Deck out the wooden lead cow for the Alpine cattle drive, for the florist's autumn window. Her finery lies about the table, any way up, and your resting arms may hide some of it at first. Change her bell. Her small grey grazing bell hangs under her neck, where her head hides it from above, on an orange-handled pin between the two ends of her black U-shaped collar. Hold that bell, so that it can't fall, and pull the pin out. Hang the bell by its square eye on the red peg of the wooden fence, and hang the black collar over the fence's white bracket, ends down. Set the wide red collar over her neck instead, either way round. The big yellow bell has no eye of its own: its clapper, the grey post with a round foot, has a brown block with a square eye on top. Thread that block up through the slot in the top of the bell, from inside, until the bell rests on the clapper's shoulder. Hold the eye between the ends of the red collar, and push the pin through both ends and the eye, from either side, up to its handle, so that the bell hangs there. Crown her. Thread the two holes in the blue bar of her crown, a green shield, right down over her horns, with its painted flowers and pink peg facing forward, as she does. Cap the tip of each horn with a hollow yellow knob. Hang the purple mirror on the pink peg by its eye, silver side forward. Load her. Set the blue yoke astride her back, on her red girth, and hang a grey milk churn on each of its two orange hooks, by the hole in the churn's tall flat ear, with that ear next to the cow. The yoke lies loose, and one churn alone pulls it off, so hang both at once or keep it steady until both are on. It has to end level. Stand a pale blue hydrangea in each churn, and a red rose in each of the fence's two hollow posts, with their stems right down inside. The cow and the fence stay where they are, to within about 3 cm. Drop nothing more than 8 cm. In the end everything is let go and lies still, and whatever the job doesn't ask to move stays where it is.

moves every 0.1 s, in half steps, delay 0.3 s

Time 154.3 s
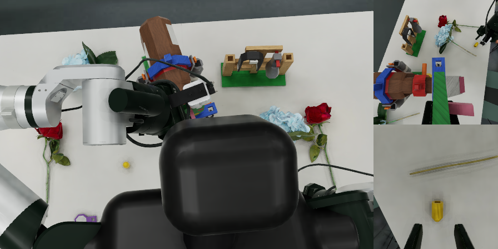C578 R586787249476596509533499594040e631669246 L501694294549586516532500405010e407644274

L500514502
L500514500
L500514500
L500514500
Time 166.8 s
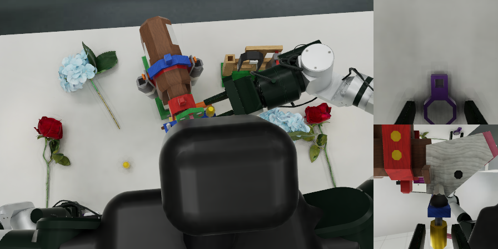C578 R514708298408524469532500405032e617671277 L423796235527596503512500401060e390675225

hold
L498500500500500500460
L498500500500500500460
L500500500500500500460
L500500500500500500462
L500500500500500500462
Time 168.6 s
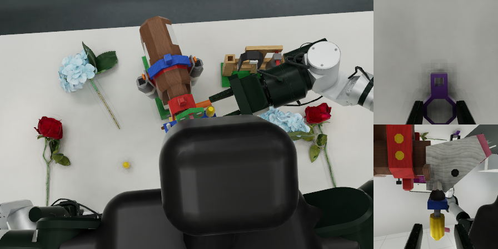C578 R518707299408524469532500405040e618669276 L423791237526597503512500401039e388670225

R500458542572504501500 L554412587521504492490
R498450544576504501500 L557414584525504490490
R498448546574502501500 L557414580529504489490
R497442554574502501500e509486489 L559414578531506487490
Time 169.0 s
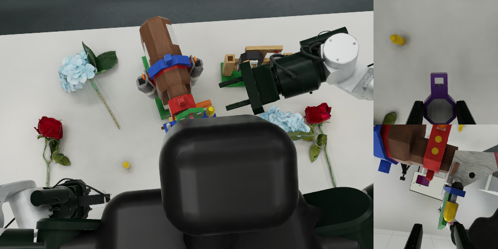C578 R522701307407533481530533411040e622663273 L433774253530595512511509401039e387660228

R498436562574504501500e505492490 L561414578534506485490
R497422574566504502500 L561414578536506485490
R497412580556502501500 L562414574537508485490
R496432562534502503500 L563416574540508484490e498520476
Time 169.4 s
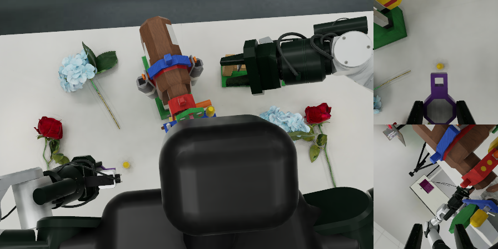C578 R521690317407537502529576441040e624658271 L444756270538587530510529405039e386653228

R497458536512500501500 L565416574540506482490e501540472
R499484514 L565414574540504482490
R497492506 L567414574540506482490
L567412576540506484490
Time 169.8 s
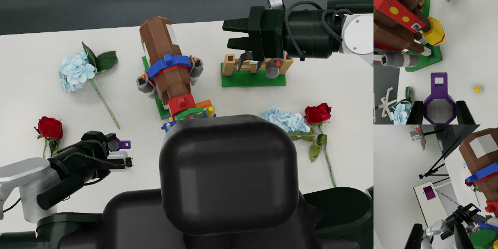C578 R521676331407534515528591468040e622657273 L458736288550569553510556418039e386656226

L569412579542506484490
L571412577540506484490e522588524
L569414577538506483490
L571414575534506483490
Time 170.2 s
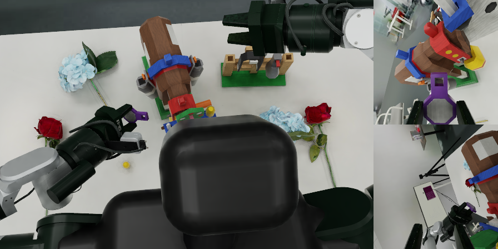C578 R521675332407534515528591469040e622656274 L470721302558548565514573434039e388667225

L571416575534506485490
L573416575529504489490
L573418575525504490490
L578416573519504492490
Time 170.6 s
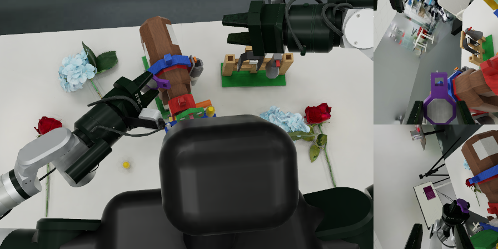C578 R521675332407534515528591469040e622657274 L484704317565523572520586454039e393682233

L578420573515502493490
L558440549509502495490
L535464529
L515486513
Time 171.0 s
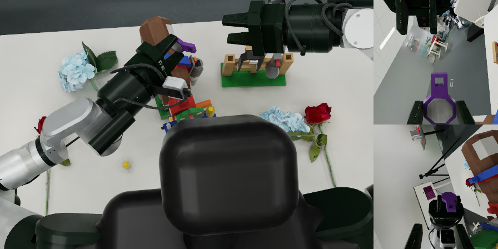C578 R521675332407534515528591469040e622657274 L498688332567508574525591467039e402690251

L506494503
hold
hold
R488504501
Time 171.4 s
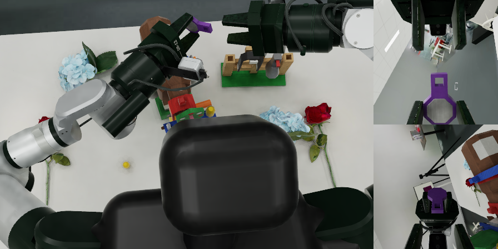C578 R521675332407534515528591469040e621657274 L505682338568505573526591469039e408689261

R476508504
R462512503500498502500
R453514504
R457514504
R466510503
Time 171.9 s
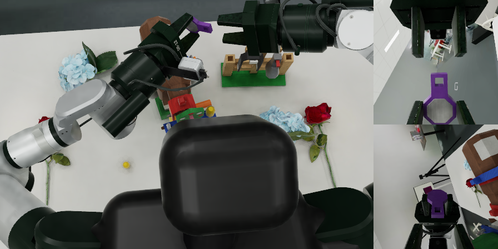C578 R518676332407533516527591469040e620658276 L505682338568505573526591469039e408689261

R480506502
R490504501
hold
hold
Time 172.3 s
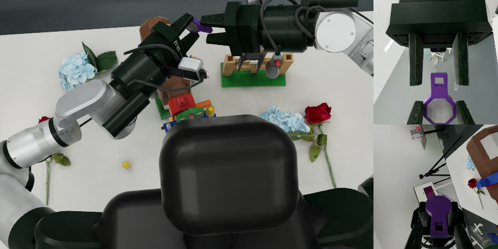C578 R510678333407533515527591469040e616660281 L505682338568505573526591469039e408690261

hold
hold
R500500500500500500460
R500500500500500500460
R500500500500500500474
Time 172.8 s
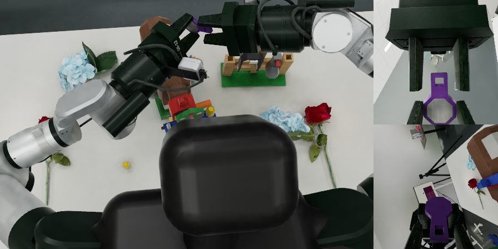C578 R509679333407533515527591469040e616661281 L505682338568505573526591469039e408690261

R500500500500500500482
R500500500500500500482
R500500500500500500482
hold
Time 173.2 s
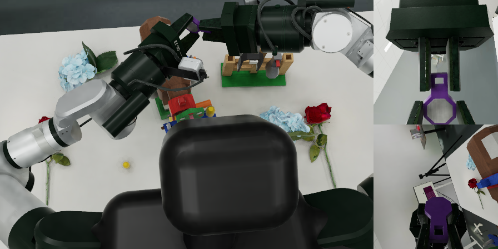C578 R509679333407533515527591469019e616661281 L505682338568505573526591469039e408690261

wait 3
L500500500500500500520
L500500500500500500520
L500500500500500500518
hold
L495498493
L489498489
L476498478
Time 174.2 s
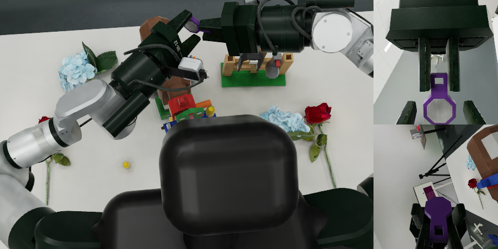C578 R509679333407533515527591469019e616661281 L505682338568505573526591469058e408690260

L467498469
L454504454
L443510443
R507486493499492490490 L445550443496498502500
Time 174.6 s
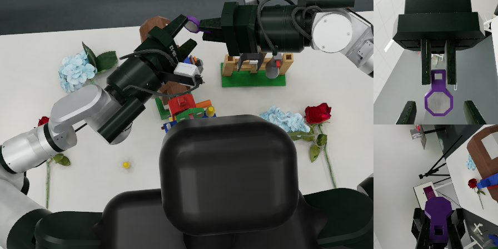C578 R509679333407533515527591469019e615661281 L502682334568505573527591469058e405689256

R514472483498484480490 L452586449494498501500
R526460460499474464490 L455608448486496499500
R534462435496464451490 L451614447480494498500
R538476413499460450490 L451612447476492500500
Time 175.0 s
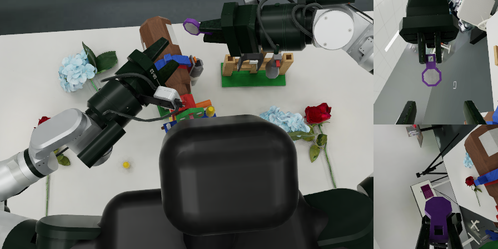C578 R510676331409540509535588469019e614657283 L491690321568506573526591468058e398689238

R537494399499460450490 L450610449474490500500
R530518390497462449490 L451610447470490499500
R522528392496462451490 L449612447466490499500
R510544392496460451490 L451612445462488499500
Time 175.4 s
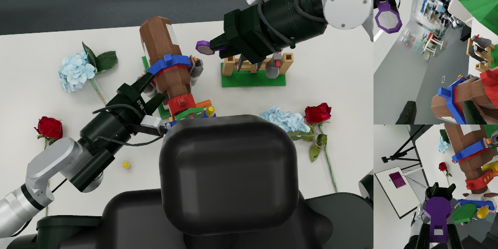C578 R517672317426566487567571479019e611647286 L483709312566515574529586457058e398692221

R502552396496460451490 L451612445458486498500
R486562408496460451490 L451612443454484498500
R473566423496462451490 L451612443452482498500
R459562446496466457490 L451612443450480499500e499492490
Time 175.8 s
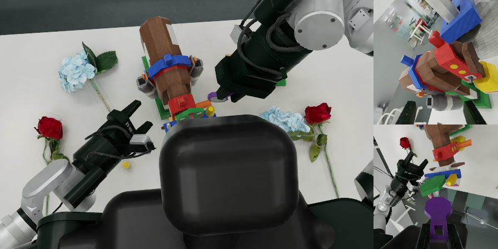C578 R521679295460586469591542499019e603642291 L474731301561532573535572440058e398690209

R451556467496468461490 L451612443448478499500e498496500
R453546492497478472490 L451610443444474497500
R457536508498484480490 L451610445444474501500
R476518518499492490490e448488499 L453608447442472503500
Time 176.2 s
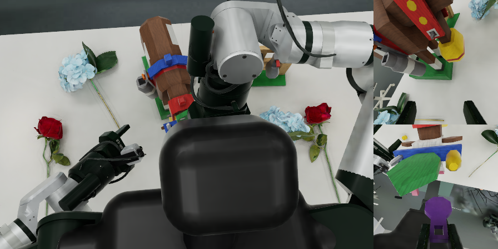C578 R515692281498592461597511522020e581643301 L464754290552555565546546424058e397687207

R489508515e480480496 L453606447440468502500
R499502510 L465574465458478502500
L478544482476488502500
L488518495490494501500
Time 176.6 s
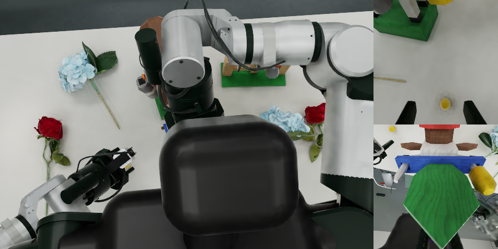C578 R508698282513591460595501532020e564644303 L455777278541579545563511423058e396688212

L492506501e504506496
L496500504e505504492
L496502502
L496502502
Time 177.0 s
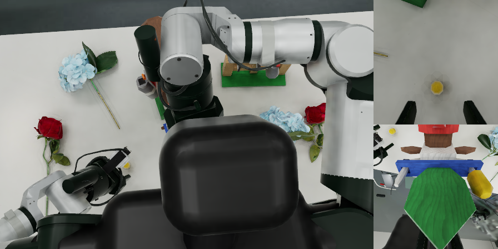C578 R508698283513591460595500532020e563643303 L451785274537586535569500428058e396689217

L496502502
hold
hold
hold
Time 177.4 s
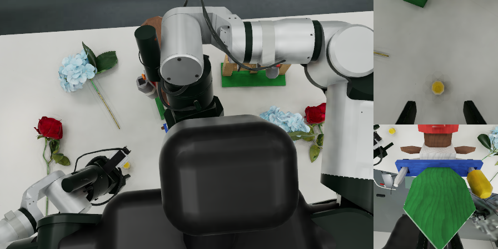C578 R508698283513591460595500532020e563642303 L451785274537586535569499428058e397690216

hold
R500500502
R498500502502500498490
R498500504
R497500506
R497500506
R497502506e496488498
R497502506e496486498
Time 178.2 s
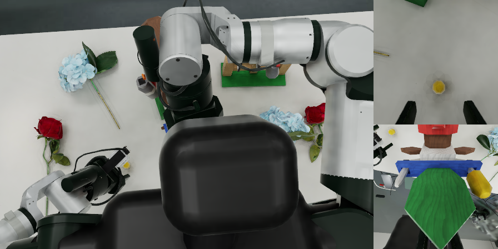C578 R507698284514591461595499532020e563642303 L451785274537586535569500428058e397690216

R499500508
R497500508
R499500506
R500502504
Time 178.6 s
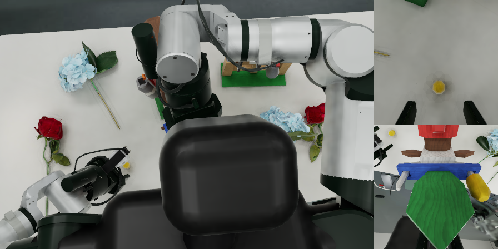C578 R507698284514591461595499532020e562641303 L451785274537586535569500428058e397690216

R497502506
R497502506
R497502506
R500502504
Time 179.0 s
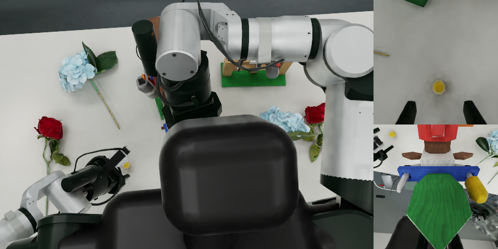C578 R507698285514591461595499532020e562641303 L451785274537586535569500428058e397690216

R500502504
R497502506
R497502508
R497502506
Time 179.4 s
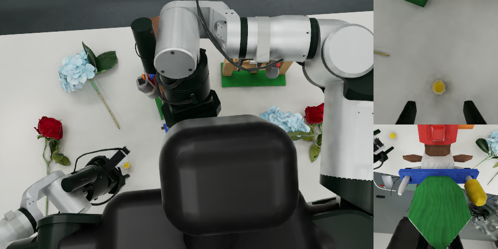C578 R506698286514591461595499532020e561641303 L451785274537586535569500428058e397690216

R500502504
R500502504
R499502506
R498502504
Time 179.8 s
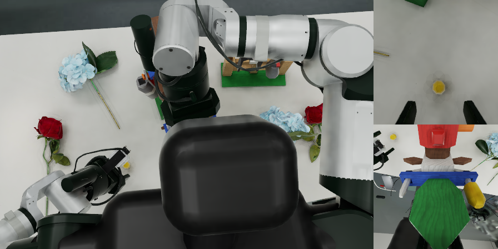C578 R506698287514591461595499532020e561641303 L451785274537586535569500428058e397690216

Re496492498
Re498492498
hold
hold
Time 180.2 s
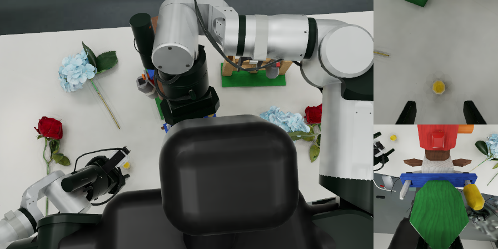C578 R506699288514591461595499532020e560641303 L451785274537586535569500428058e397690216

hold
R502500500500500500514 L506510505500504500482
R502500500500500500510 L509522509500506500482
R500500500500500500508 L515534513500504500490
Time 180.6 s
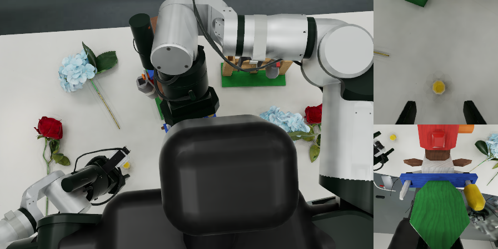C578 R506699288514591461595499532020e560640302 L451785274537586535569500428058e397690216

L517540516500504500500
L517536514
L513530511
L510518505
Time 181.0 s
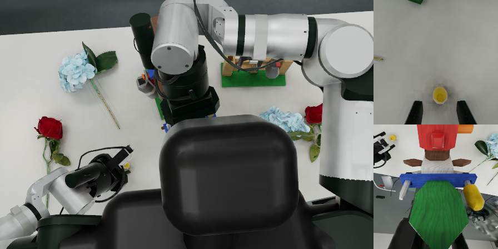C578 R506699288514591461595499532029e560640302 L453791276537586534567500426041e399693219

L506508503
hold
hold
hold
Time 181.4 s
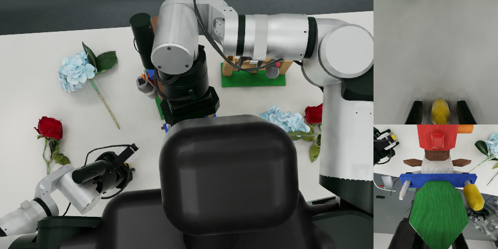C578 R506699288514591461595499532029e560640302 L455796278538586534567500425041e402697222

hold
L500500498500500500460
L500500500500500500460
L500500500500500500474
L500500500500500500482
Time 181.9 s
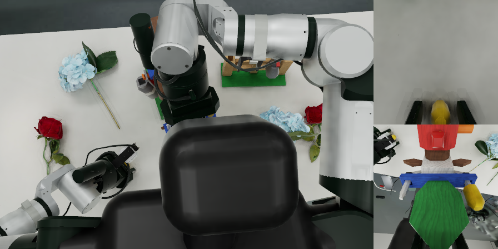C578 R506699288514591461595499532029e560640302 L455796278538586534566500425034e402698222

L500500500500500500482
L500500500500500500482
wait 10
R500494502 L500492500
R497486506 L500484500
R495472512 L501454494500506500490
R493462515 L499430488500512500490
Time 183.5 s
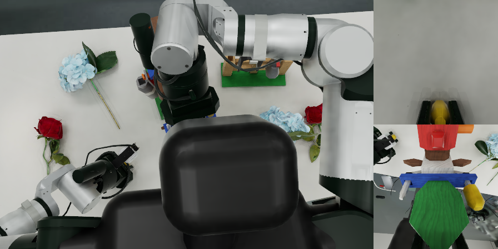C578 R506699288514591461595499532029e560640302 L455796278538586534566500425020e401697222

R506456527502500502500 L503402490500518500490
R519454538504498504500 L505384492500522500490
R545478540509496513500 L511376507502524500490
R563502534512494521500 L512378517502526502490e469416533
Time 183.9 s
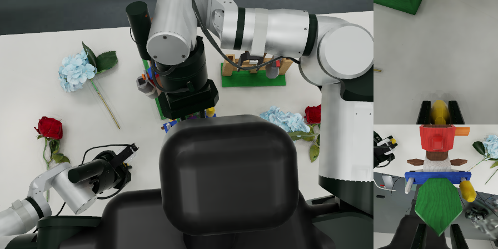C578 R506692292514591461595499532029e562637302 L456782276540586530561500420020e396688223

R580532523514492525500 L520378524502524500490e479422536
R583546516518490528500 L522380528502522500490
R586560508518488528500 L527382531502524500490
R586566504517488530500 L533382533502522500490
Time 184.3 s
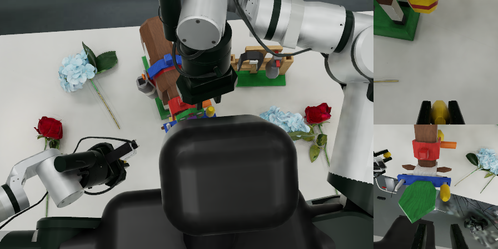C578 R515690298505595468593508536029e573636300 L458761278545586524548499412020e389673229

R589574498517490530500 L541384536504522500490
R589576496518492528500 L547388534504522500490
R589580492516492526500 L555390531504522500490
R589584492516492526500 L564392530504522498490
